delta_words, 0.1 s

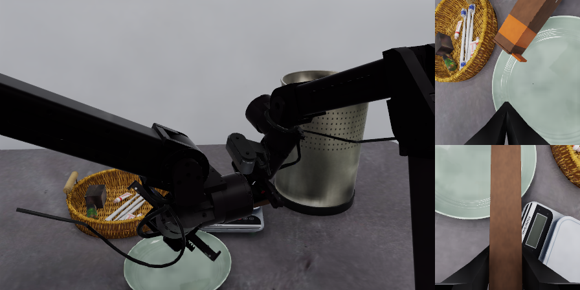R 41 437 666, -47 88 4, -36 -24 90, 24. L -86 414 550, -24 69 68, 74 58 -33, 0. Camera 545, 0 42 91, 100 0 0

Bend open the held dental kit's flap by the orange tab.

R left 2 near 9 tipnear 1 ccw 4 tipleft 1 close 5 L right 22 near 12 tipaway 3 ccw 1 tipleft 4
